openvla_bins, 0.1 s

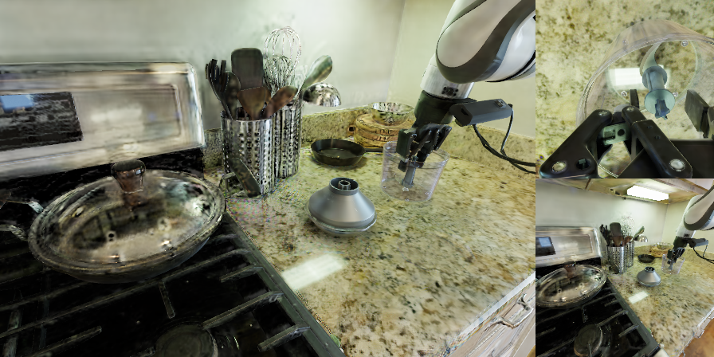R 330 -32 668, -9 82 57, -89 19 -41, 48. Camera 345, 1 -89 -46

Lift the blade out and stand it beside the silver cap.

128 128 128 128 128 128 140
